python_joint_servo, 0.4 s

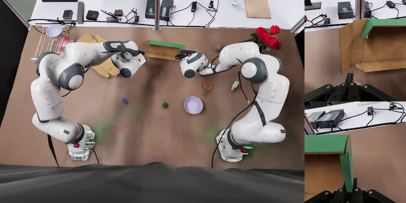R joints -1 45 33 -109 -131 137 138, 664 -202 63, 82 2 -57, -4 -99 -10, 10. L joints -25 29 -12 -112 122 156 -132, 599 125 123, 77 -19 -62, -24 -97 0, 0. Camera -147 4 1219, 32 2 -95, 3 -100 -1
right.servo_j([-0.024, 0.782, 0.584, -1.899, -2.285, 2.399, 2.412])
right.gripper.move(0.010)
left.servo_j([-0.434, 0.509, -0.207, -1.958, 2.126, 2.727, -2.312])
left.gripper.move(0.000)

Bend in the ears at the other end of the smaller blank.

right.servo_j([0.031, 0.803, 0.566, -1.862, -2.174, 2.347, 2.278])
right.gripper.move(0.000)
left.servo_j([-0.422, 0.488, -0.196, -1.969, 2.075, 2.779, -2.251])
